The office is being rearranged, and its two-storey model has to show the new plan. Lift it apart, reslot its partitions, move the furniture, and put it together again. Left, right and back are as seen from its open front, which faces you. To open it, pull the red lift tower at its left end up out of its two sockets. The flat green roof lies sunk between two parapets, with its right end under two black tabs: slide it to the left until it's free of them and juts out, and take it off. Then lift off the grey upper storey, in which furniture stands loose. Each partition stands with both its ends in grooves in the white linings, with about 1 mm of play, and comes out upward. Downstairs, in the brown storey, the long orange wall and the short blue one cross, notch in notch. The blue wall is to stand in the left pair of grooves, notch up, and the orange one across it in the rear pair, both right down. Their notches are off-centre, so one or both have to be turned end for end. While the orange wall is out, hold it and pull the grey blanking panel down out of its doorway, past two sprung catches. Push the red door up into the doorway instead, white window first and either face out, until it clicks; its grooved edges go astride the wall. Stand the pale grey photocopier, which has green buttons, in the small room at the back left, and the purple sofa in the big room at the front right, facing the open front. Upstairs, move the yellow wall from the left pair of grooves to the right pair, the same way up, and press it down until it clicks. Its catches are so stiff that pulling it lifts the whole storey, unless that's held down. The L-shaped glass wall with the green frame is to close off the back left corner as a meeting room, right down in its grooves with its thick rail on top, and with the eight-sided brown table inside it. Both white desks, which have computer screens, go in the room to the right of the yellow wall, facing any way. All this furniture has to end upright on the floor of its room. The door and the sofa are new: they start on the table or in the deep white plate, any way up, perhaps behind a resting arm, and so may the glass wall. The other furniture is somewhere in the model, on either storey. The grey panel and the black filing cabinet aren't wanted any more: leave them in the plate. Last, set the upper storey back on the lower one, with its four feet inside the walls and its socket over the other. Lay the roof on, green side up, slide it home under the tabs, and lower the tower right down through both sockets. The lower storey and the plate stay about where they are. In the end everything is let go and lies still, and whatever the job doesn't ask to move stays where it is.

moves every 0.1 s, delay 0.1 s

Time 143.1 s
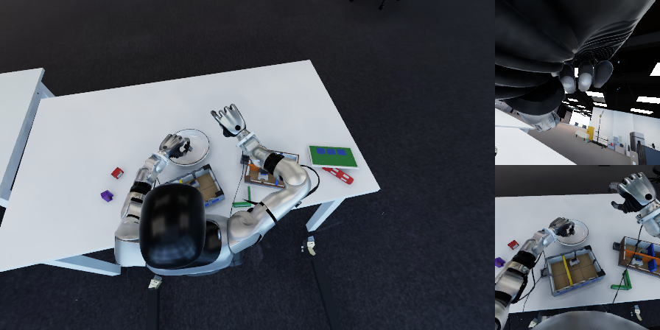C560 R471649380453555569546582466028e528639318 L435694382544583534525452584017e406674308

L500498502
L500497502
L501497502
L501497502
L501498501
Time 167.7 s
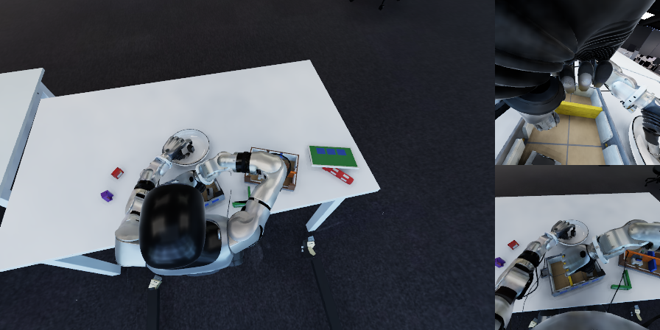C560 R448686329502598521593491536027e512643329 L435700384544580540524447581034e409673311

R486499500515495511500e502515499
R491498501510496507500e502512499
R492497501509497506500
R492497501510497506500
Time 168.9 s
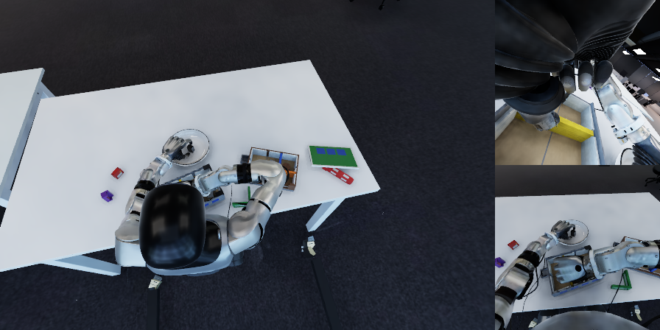C560 R442687328481588543590498543027e513651329 L435700384544580540524447581034e409673311

R499498501
R499498500
hold
hold
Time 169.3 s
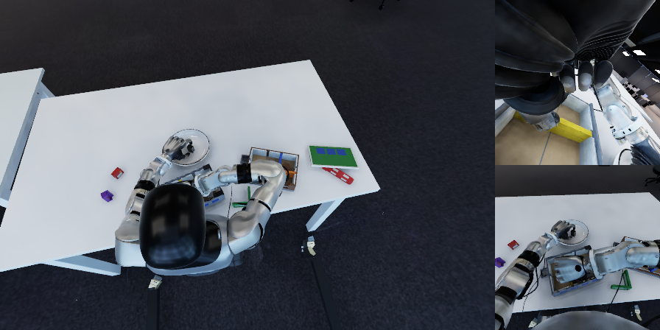C560 R441687328481588543590498543027e513651329 L435700384544580540524447581034e409673311

hold
hold
R496504509
R494508515500500501500
R494511520
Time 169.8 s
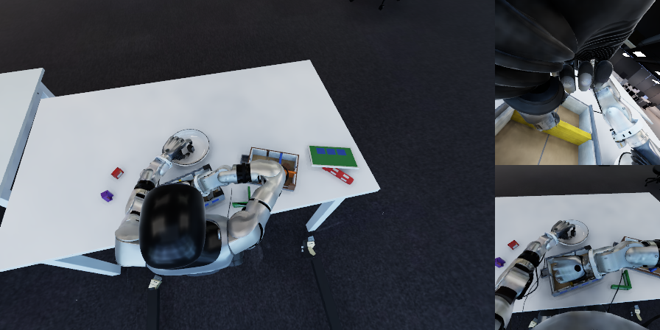C560 R440687329479588543590499544027e512651329 L435700384544580540524447581034e409673311

R498510514
R499512509
R500513506
R500514505500500499500
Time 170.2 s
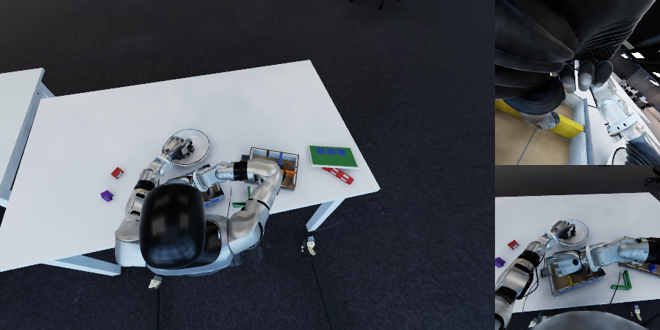C560 R438690333478587544590500544027e510652330 L435700384544580540524447581034e409673311

R501511504
R501510501
R501510501
R501511500
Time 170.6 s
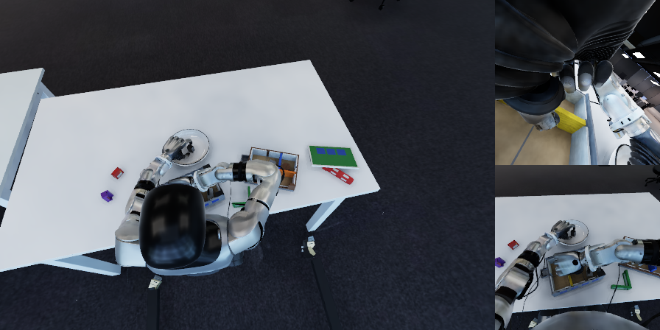C560 R438693334479587545590499544027e509653330 L435700384544580540524447581034e409673311

R501511501
R502508500499500500471
R501505500499500500471
R501503500499500500493
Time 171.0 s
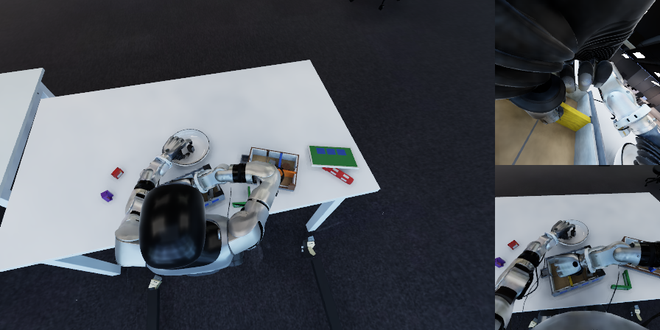C560 R438695334478587544590499544009e509655330 L435700384544580540524447581034e409673311

R501503500
R501503500
R502503500
R502503500
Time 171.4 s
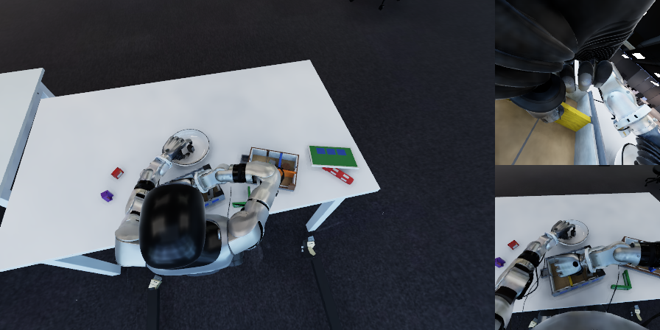C560 R438695334478587544589500545007e509655330 L435700384544580540524447581034e409673311

R501503500
R501502500
R501502500
R501502499
R501502499
R501502499
R501502499
R501502499 L500489499
R501502499 L500477499
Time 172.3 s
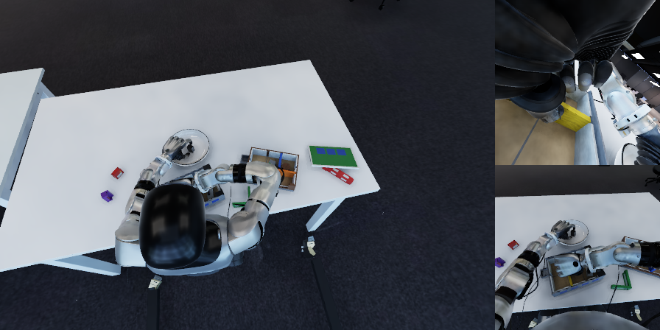C560 R438695335478587544589501545007e509655330 L435700384544581539524447581034e409673311

R501502500 L499465500
R501502500 L497455504505499499500
R501502499 L486448497509499500540
R501502499 L476447487511500501540
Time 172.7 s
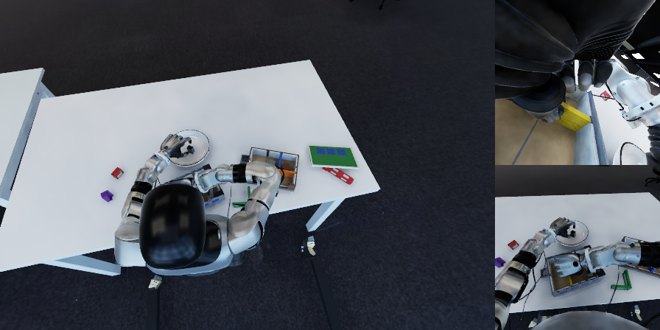C560 R438695335477587544589501545007e509655330 L435692382543583535527451583054e404674307

R501502499 L478455476509503501530
R501502499 L488463469505506501513
R501502499 L495471467503507501507
R501502500 L499478466500507500500
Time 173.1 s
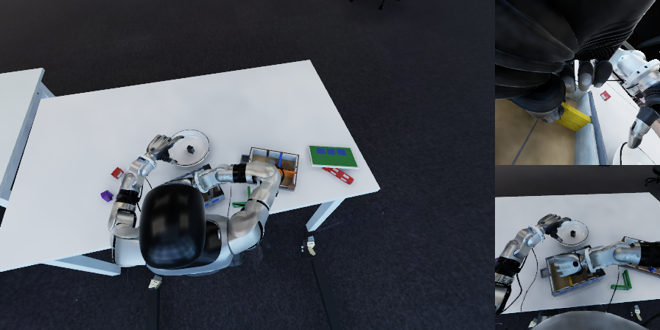C560 R438695335477587544589501545007e509655330 L428684371541584534533451581083e397675298

R501502500 L502485466497506499500
R501502499 L503489468495505499500
R501502499 L501488479498503499500
R501502499 L500490484498502499500
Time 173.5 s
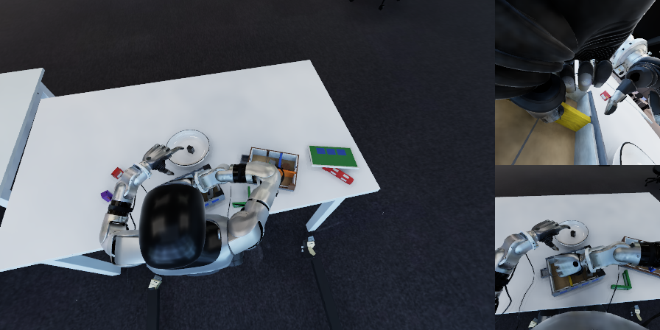C560 R438695335477587544589501545007e509655330 L429684360543587524539458582083e394676292

R501502499 L500493486498501499500
R501502500 L499494486498500499500
R501502500 L499493489499500499500
R501502499 L499492493500500499500
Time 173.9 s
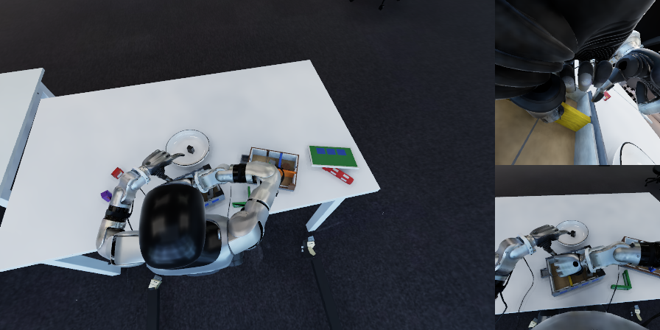C560 R438695335477587544589501545008e509655330 L430685353544588516541464584083e392676287

R501502499 L499492495500500499500
R501502499 L498493495
R501502499 L497494495500499499500
R501502499 L498494495
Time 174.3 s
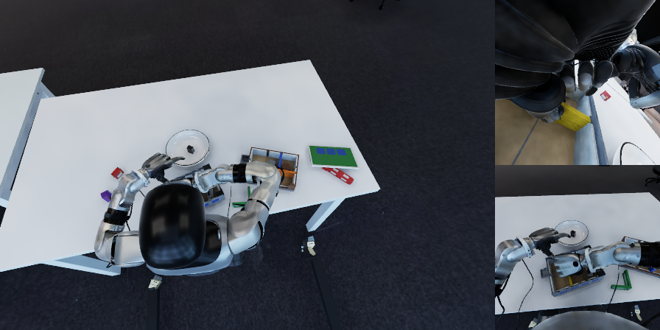C560 R438695335477587544589501545008e509655330 L430685350544589512542467585083e392676286

R501502500 L498492497501499499500
R501502500 L498492500
R501502499 L497491503
R501502499 L497492503503498500500
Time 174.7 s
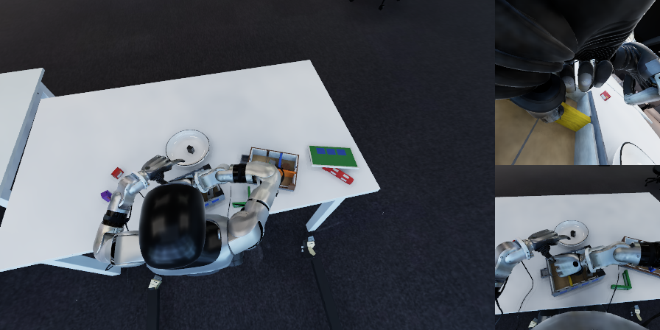C560 R438695335477587544589501545008e509655330 L430685348545589510542469585083e391676284

R501502499 L497492503503499500500
R501502499 L497492504503499500500
R501502499 L498494503
R501502500 L499496502
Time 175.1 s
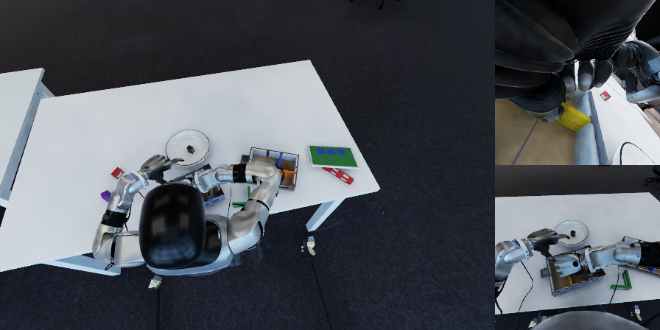C560 R438695335477587544589501545008e509655330 L430684349544589512542468585083e391676284

R501502500 L499498501
R501502499
R501502499
R501502499
R501502499 L500503500
R501502499 L501506500
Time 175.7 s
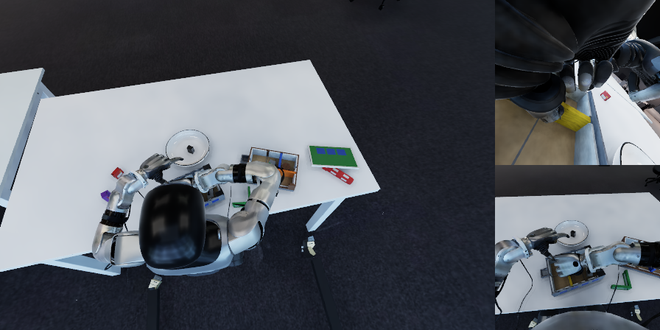C560 R438695335477587544589501545008e509655330 L429684349545589513541467585083e391676284

R501502499 L501507499
R501502499 L501510498
R501502499 L501511498
R501502500 L501511499
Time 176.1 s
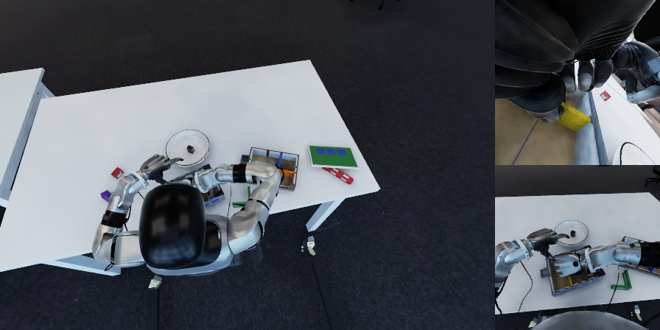C560 R438695335477587544589501545008e509655330 L429685349545588513541466585083e391676284

R501502500 L501511499
R501502499 L501511499
R501502499 L502510498
R501502499 L502511498
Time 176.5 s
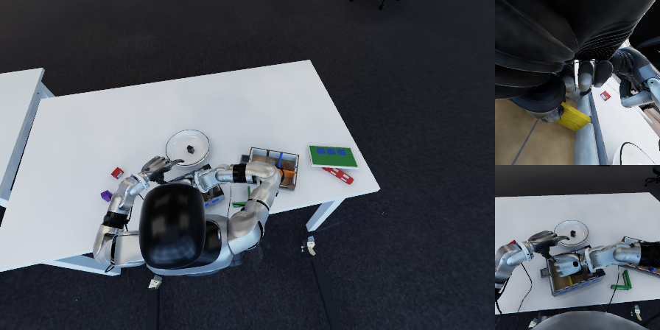C560 R438695335477587544589501545008e509655330 L429688349545588514541466585083e392677283

R501502499 L502511499
R501502499 L501511499
R501502499 L501511499
R501502499 L501512498
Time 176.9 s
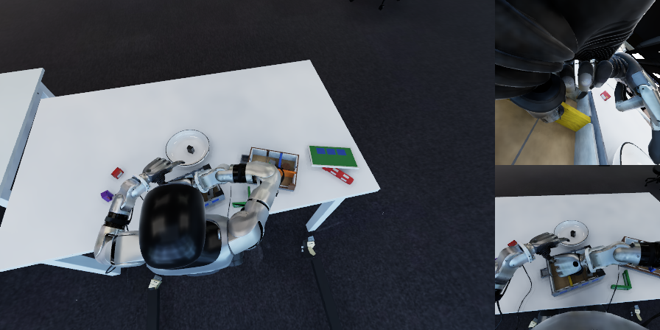C560 R438695335477587544589501545008e509655330 L429690349545588514541466585083e392677283

R501502499 L502511498
R501502499 L502511498
R501502499 L502511499
R501502499 L502511499
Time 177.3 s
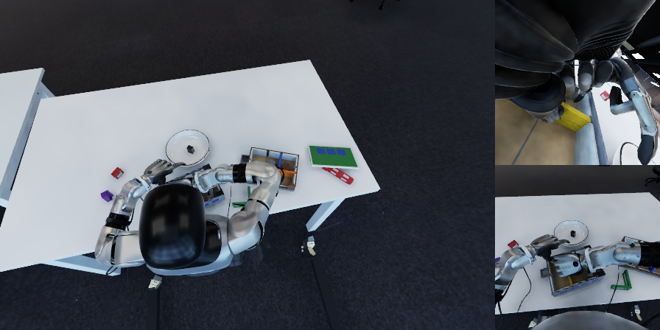C560 R438695335477587544589501545008e509655330 L429693349544588514541466585083e393678283

R501502500 L502511498
R501502500 L502511498
R501502499 L502511498
R501502499 L502511498
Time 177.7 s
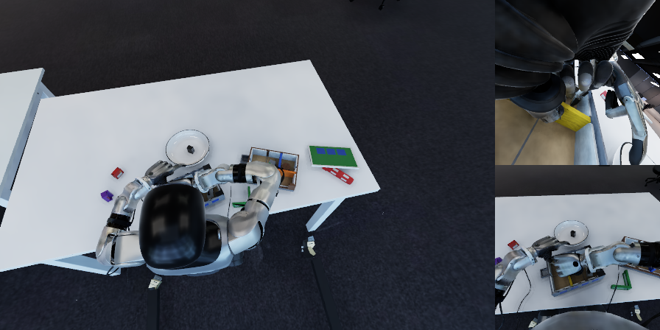C560 R438695335477587544589501545008e509655330 L429696349544589514541466585084e393678282

R501502499 L502512498
R501502499 L502512498
R501502499 L500500500500500500500
R501502499 L500500500500500500500
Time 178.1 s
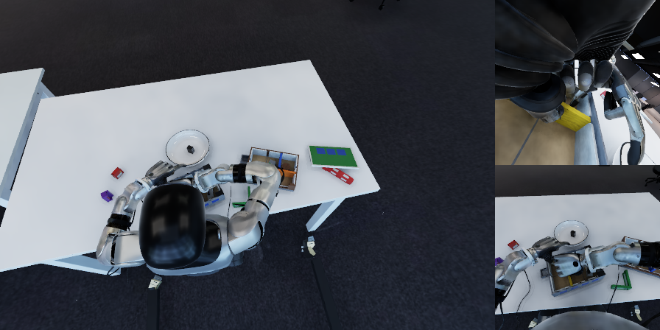C560 R438695335477587544589501545008e509655330 L429696349546588515541464584084e393678282

R501502499 L500500499
R501502499
R501502499 L500503499
R501502499 L501505499
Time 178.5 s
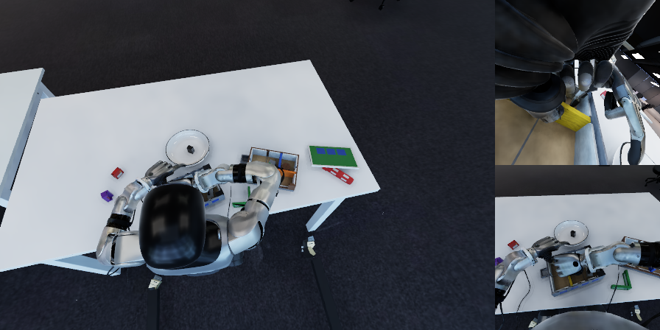C560 R438695335477587544589501545008e509655330 L429696349545588516541464584084e393678282

R501500499 L501507499
R501499499 L501508499
R501497499 L501508498
R501495500 L501508498
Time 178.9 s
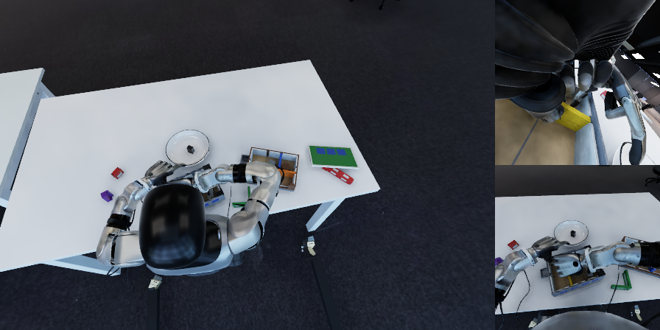C560 R438695335477587544590501545008e509655330 L429696350546587517541462583084e393678282

R501494500 L501508498
R501492500 L501508497
R500490500 L501508497497500501500
R499488499 L500508497497500502500
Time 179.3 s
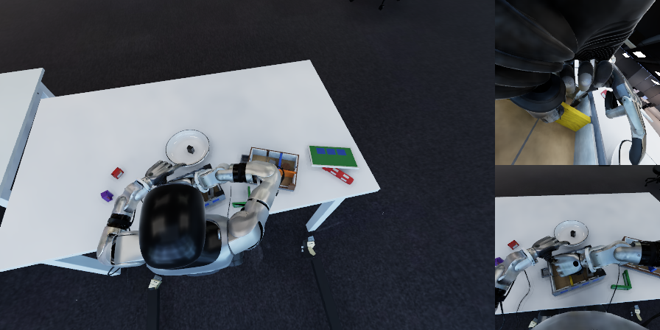C560 R439695335480587544590498544008e509654330 L429695350547586518540461583084e393679283

R498486499 L499507497497500502500
R498483500 L499507497497500502500
R497485500 L498508497497499502500
R497489499 L498508497497499502500
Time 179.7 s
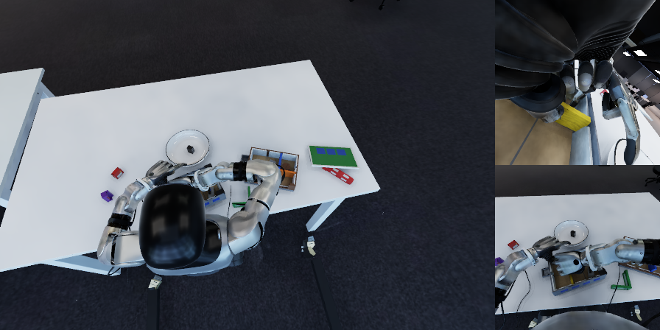C560 R439693335481587545590498544008e510653330 L430695350548586518541460582084e393679283

R497493498 L498508497497500502500
R497493498 L498508497497500502500
R498493498 L498508497497500502500
R497493498 L498508497497499502500
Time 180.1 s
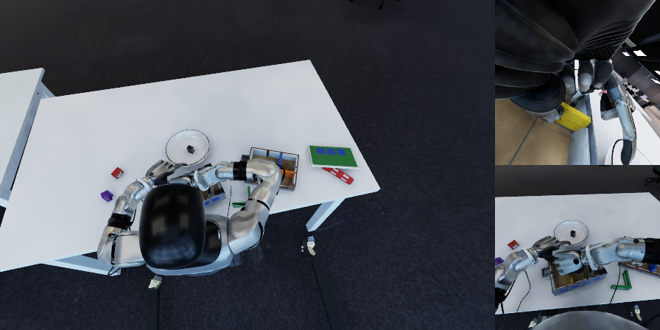C560 R439692335480587545590498544008e510652330 L430695350548586518541460582084e393679283

R498494498 L498508497497499502500
R498496500 L498507497497500501500
R498497499 L498507497497500502500
R498498499 L499507497497500501500
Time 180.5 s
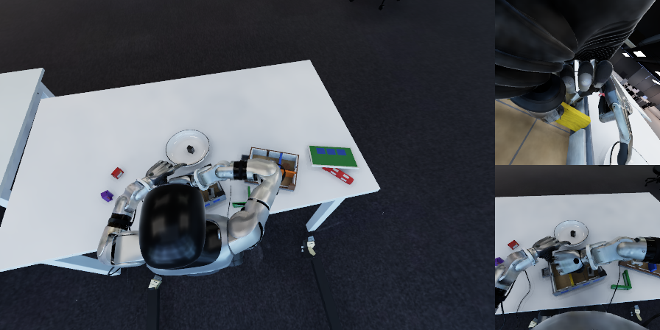C560 R439691335480587544590498544008e510652330 L430695350547586518541461583084e393679283

R498498499 L498507497497499501500
R499499500 L498507497497499501500
L498507497497499501500
L498507497497499501500
L498507497497500501500
L499496497497500501500
L499486497497500501500
L499475497
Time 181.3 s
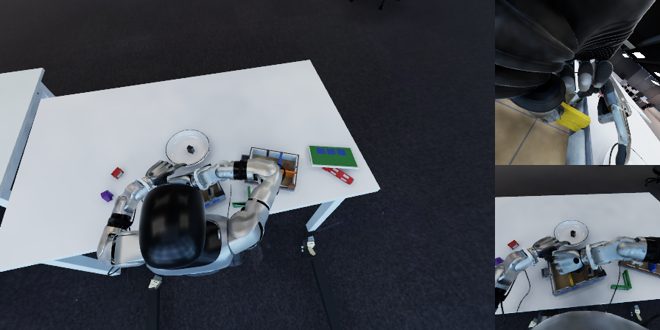C560 R438690335478587544589500545008e510652330 L429695350546588516541463584084e393678283

R502503501 L500467499
R503503501 L500465500
R503503501 L500466501501499500500
R502503501 L492471509504496500500
